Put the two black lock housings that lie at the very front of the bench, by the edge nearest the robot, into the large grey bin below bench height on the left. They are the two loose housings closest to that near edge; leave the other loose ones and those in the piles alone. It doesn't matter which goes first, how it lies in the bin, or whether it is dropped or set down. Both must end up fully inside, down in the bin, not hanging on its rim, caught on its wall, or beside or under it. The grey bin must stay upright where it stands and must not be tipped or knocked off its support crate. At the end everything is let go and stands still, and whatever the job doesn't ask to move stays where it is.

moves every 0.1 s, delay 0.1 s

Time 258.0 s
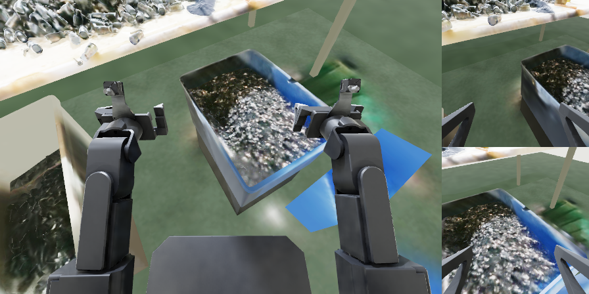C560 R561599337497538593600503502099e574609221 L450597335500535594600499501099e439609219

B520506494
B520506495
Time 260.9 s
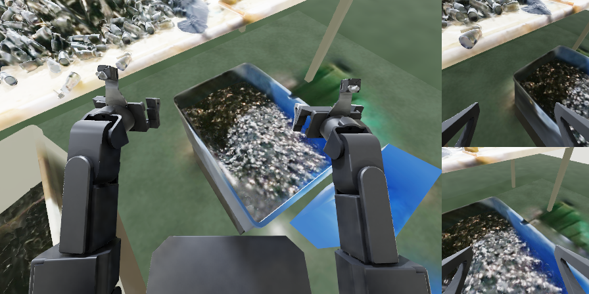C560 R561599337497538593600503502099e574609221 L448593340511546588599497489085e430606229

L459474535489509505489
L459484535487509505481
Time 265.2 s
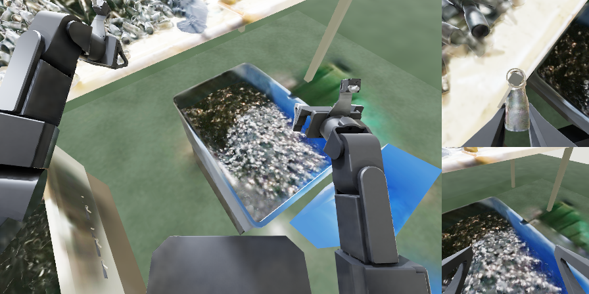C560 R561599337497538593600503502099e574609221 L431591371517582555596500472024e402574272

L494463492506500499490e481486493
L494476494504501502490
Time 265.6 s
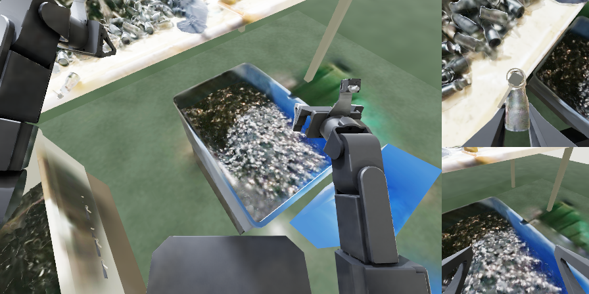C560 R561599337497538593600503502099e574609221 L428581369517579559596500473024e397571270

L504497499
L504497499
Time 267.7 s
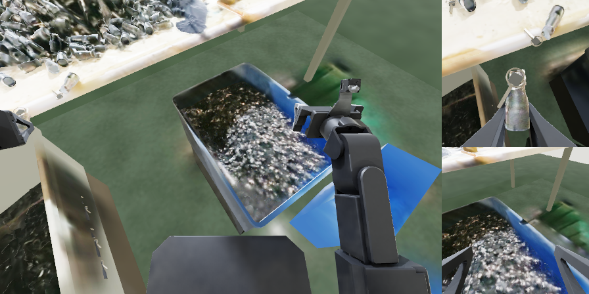C560 R561599337497538593600503502099e574609221 L390590311482573566596500527024e383570206

L458529452498486498490
L455532454497486498490
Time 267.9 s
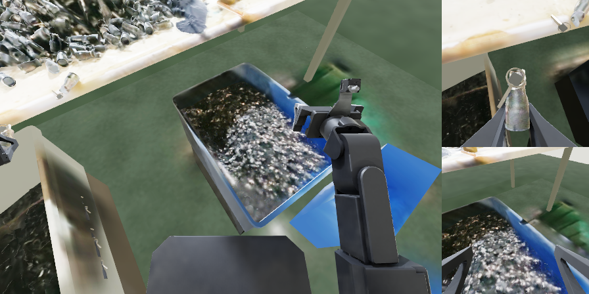C560 R561599337497538593600503502099e574609221 L385593305478572566595500532024e385570198

L450536456497485498490
L449540456496485498490
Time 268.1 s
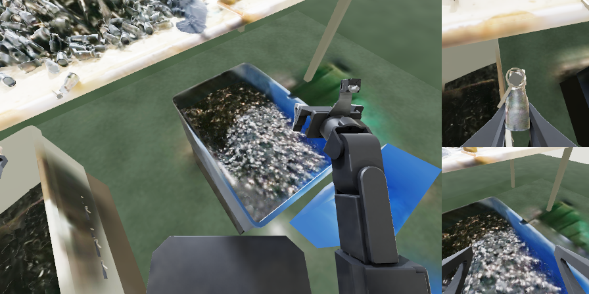C560 R561599337497538593600503502099e574609221 L376599295473573563591499541024e389570188

L450543456495486497490
L449542456495486497490
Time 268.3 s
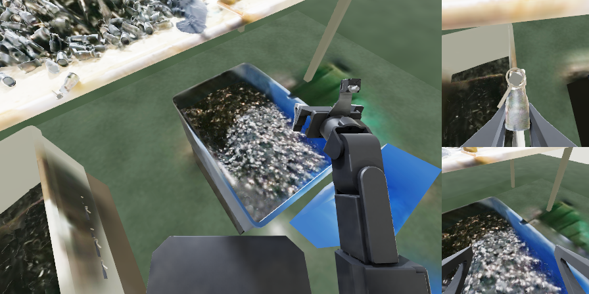C560 R561599337497538593600503502099e574609221 L368606288469574560588498547024e392570183

L448542454495485498490e514504485
L449543453495486498490e512505488
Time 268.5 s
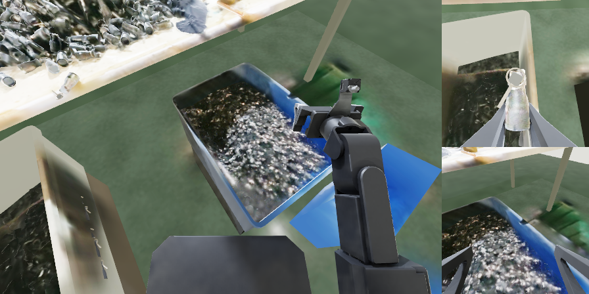C560 R561599337497538593600503502099e574609221 L360613282466575556584498554024e394570180

L450544452495485497490
L449544451495485497490
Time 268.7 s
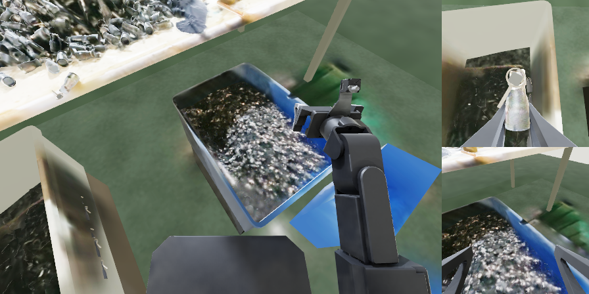C560 R561599337497538593600503502099e574609221 L352620275463577552580498560024e396571178

L450543452495486497490
L450544450495485497490
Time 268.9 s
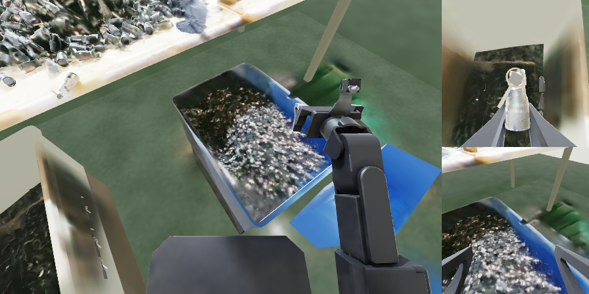C560 R561599337497538593600503502099e574609221 L343627268461578548576498565024e396571178

L456536457496487498490
L463528465497489498490
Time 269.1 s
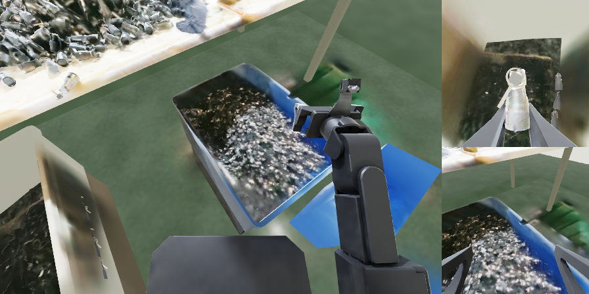C560 R561599337497538593600503502099e574609221 L336636259459581542570499571024e396571178

L472516479498493499490
L476509485499494500490
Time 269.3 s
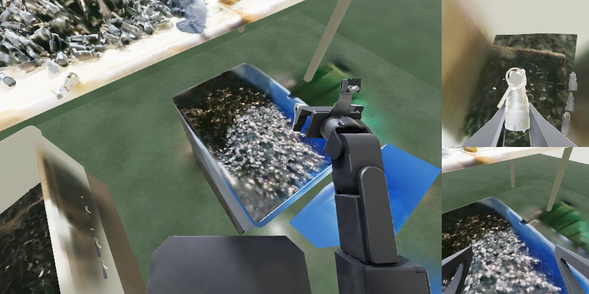C560 R561599337497538593600503502099e574609221 L331641253458582538566499575024e396572179

L485502493500496501523
L491500496500498501523
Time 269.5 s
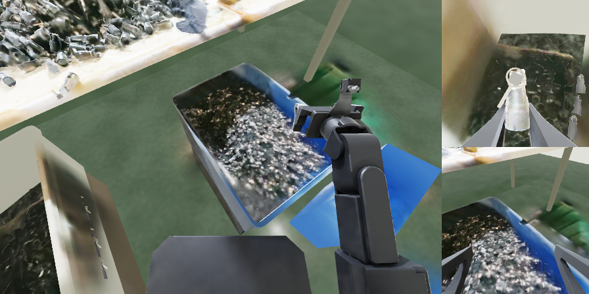C560 R561599337497538593600503502099e574609221 L328643251457582537565499576024e395572180

L494498499500499501521
L494498498
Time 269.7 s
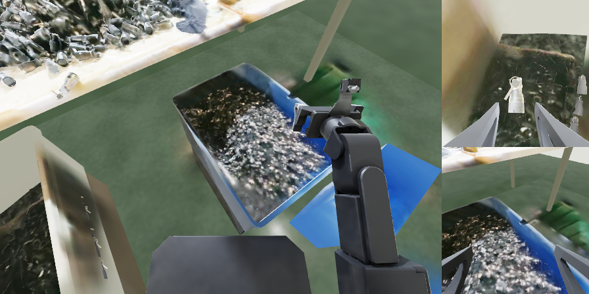C560 R561599337497538593600503502099e574609221 L328643251457582537564499577043e395572180

L494498498
L494498498
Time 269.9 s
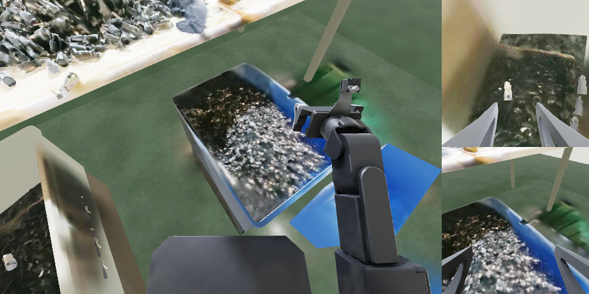C560 R561599337497538593600503502099e574609221 L328643251457582537564499577045e395572180

L494498499
L496498499
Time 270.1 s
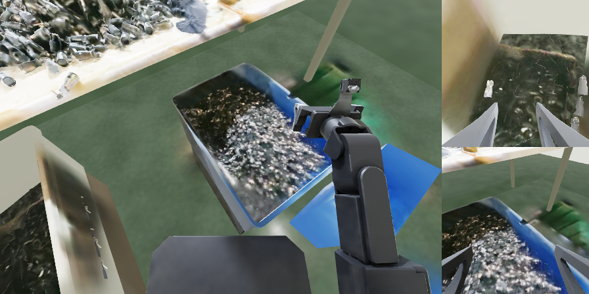C560 R561599337497538593600503502099e574609221 L327643251456582537564500577045e395572180

L498499499
hold
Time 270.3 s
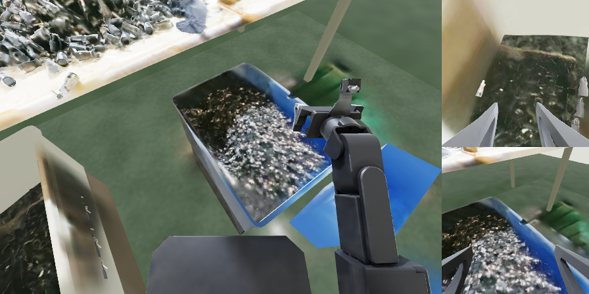C560 R561599337497538593600503502099e574609221 L326643251456582537564500577045e395572181

hold
hold
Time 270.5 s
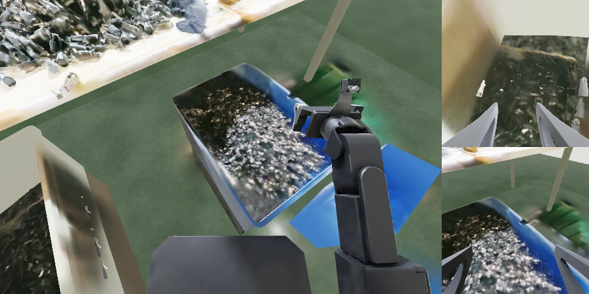C560 R561599337497538593600503502099e574609221 L326643251456582537564500577045e395571181

L507493506501502500500
L513485512501504500500
L526471526503509501500
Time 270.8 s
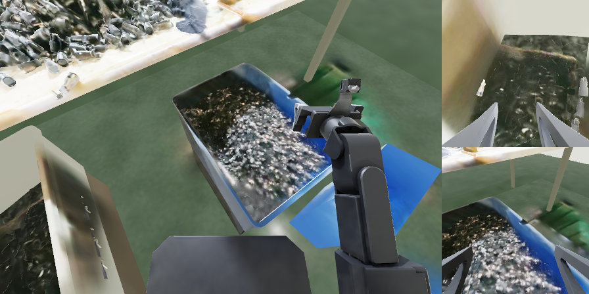C560 R561599337497538593600503502099e574609221 L326642251456582536563500577045e395571181

L536463532503512502500
L541458536504513503500
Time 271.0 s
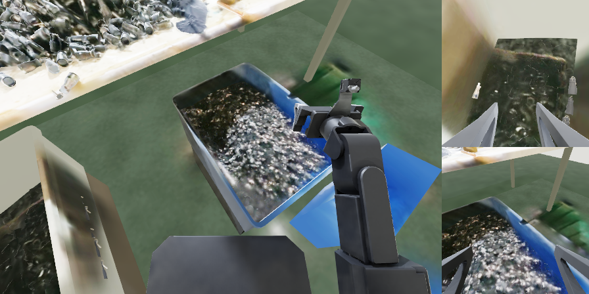C560 R561599337497538593600503502099e574609221 L329638255457582539566499575045e395571180

L543458537505513503500
L543459535505513502500
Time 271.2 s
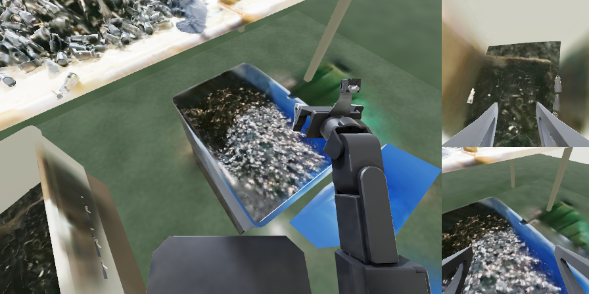C560 R561599337497538593600503502099e574609221 L337627264459580545573500568045e395569178

L543460533504513501500
L542460533504513502500
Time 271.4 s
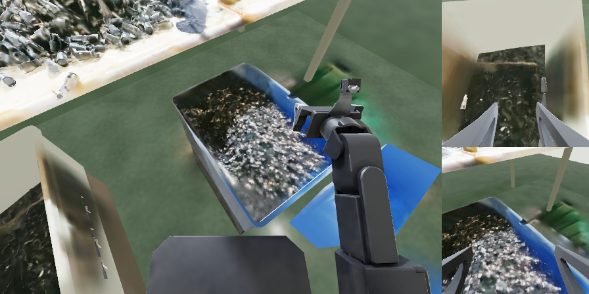C560 R561599337497538593600503502099e574609221 L344620270462578550578498562045e395569177

L542458535504513502500
L542457538504514503500
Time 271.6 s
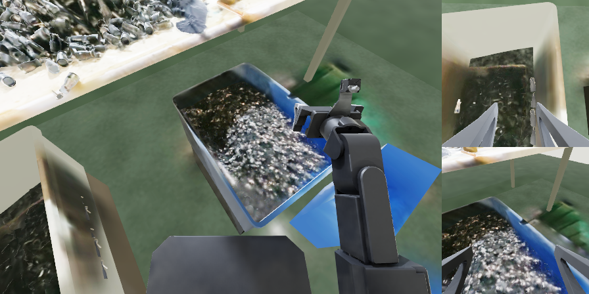C560 R561599337497538593600503502099e574609221 L351613276465577553582498557045e394568177

L542457541504515503500
L544462544504516502500
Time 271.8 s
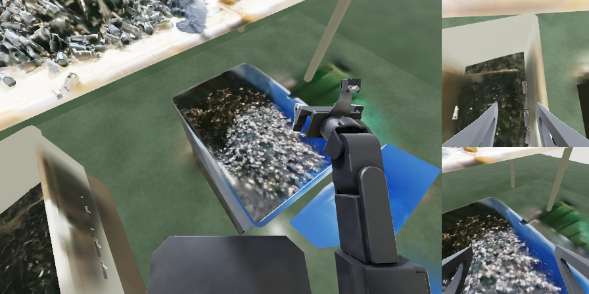C560 R561599337497538593600503502099e574609221 L357605282468576557586499550045e392567179

L543464546504517501500e485501527
L542468548503518501500e482500533
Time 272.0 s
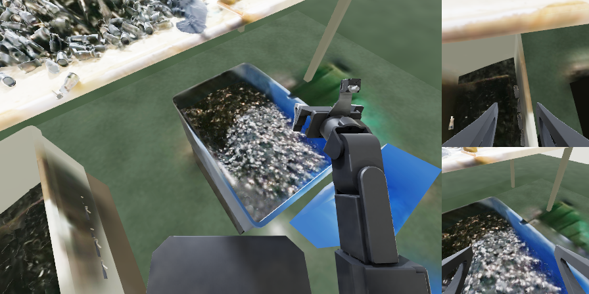C560 R561599337497538593600503502099e574609221 L364598290472574561591499542045e389566184

L541470549504518501500
L540474550502519501500
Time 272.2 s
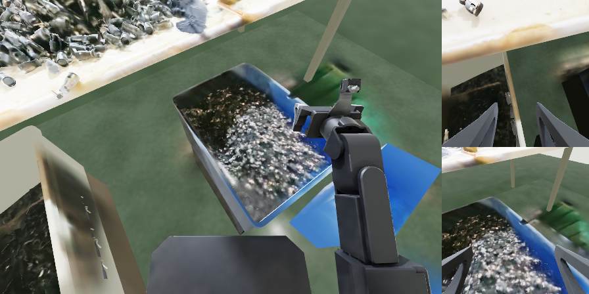C560 R561599337497538593600503502099e574609221 L370592299479573565595499532045e386566190

L537476550502520501500
L534481552501520501500
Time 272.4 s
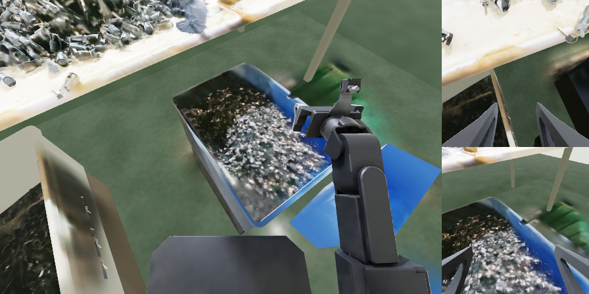C560 R561599337497538593600503502099e574609221 L378587309487571569598499519045e381564199

L527488551500518500500
L525494553499519500500
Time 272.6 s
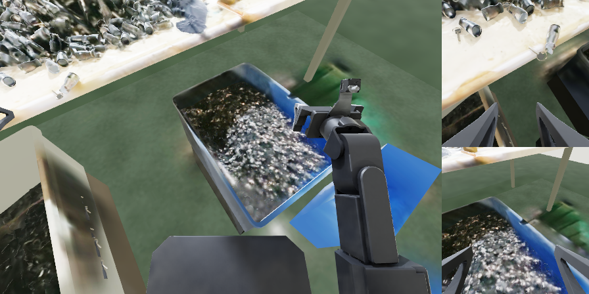C560 R561599337497538593600503502099e574609221 L385582320497570571600499505045e377561209

L522496553498518500500
L516499545498514500500e499497549
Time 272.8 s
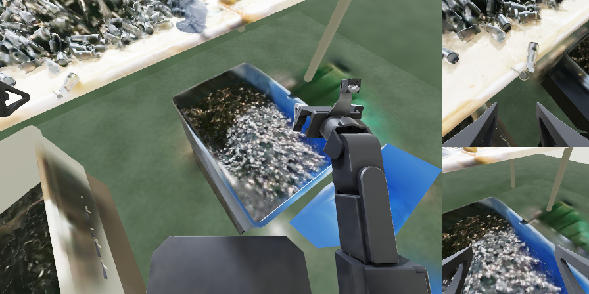C560 R561599337497538593600503502099e574609221 L390580330507569572600500490045e374558219

L512501537499512500500e503502541
L509505525498508499500
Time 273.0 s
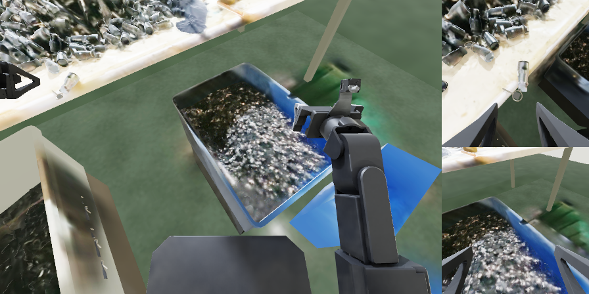C560 R561599337497538593600503502099e574609221 L393577339514569571598501480045e374557229

L509509518498505498500
L509509509498503498500
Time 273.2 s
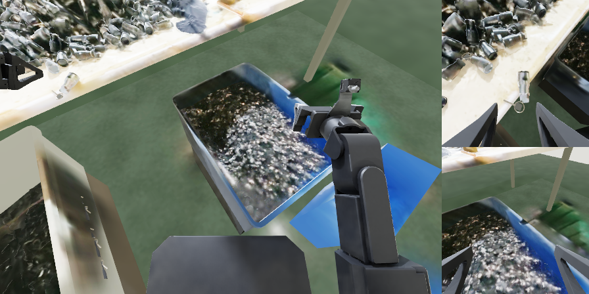C560 R561599337497538593600503502099e574609221 L393577344516570570597502475045e374557234

L508509503498501498500
L507507500
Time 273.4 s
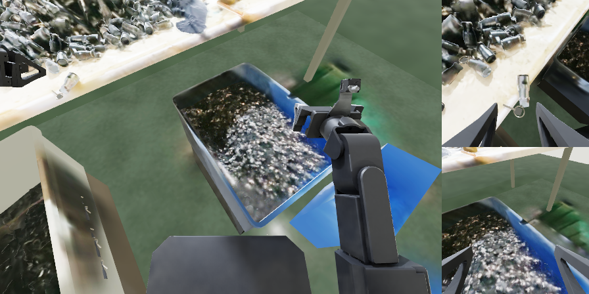C560 R561599337497538593600503502099e574609221 L394577345517570569597501474045e374557235

L508507500
L508507500
L508507500
